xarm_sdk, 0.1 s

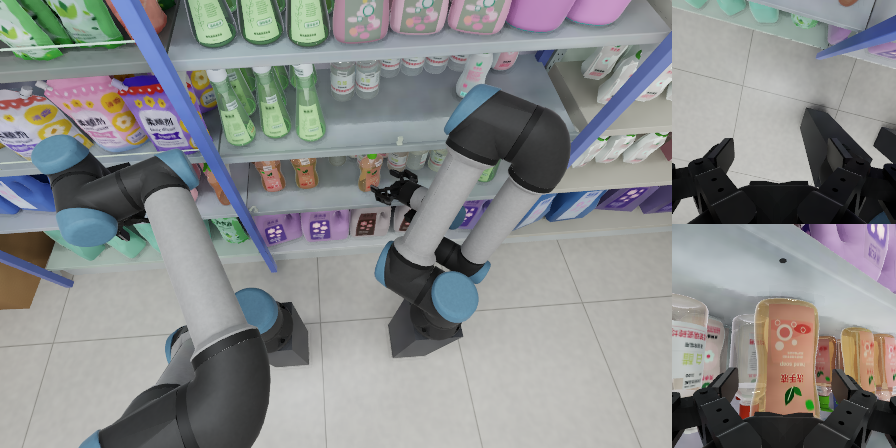R 432 -139 91, 73 57 -37, -62 79 1, 85. L 189 490 301, -2 0 -100, 25 -97 -1, 85. Camera -199 38 1029, 45 -1 -89, -7 -100 -2
right.set_servo_cartesian([432.4, -138.7, 91.2, 178.1, 68.0, -143.7])
right.set_gripper_position(849)
left.set_servo_cartesian([188.9, 490.0, 301.3, -179.6, 1.3, 14.3])
left.set_gripper_position(850)

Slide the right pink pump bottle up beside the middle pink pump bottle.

right.set_servo_cartesian([443.7, -128.8, 90.1, 178.0, 68.0, -143.8])
right.set_gripper_position(850)
left.set_servo_cartesian([189.1, 490.1, 301.4, -179.6, 1.2, 14.4])
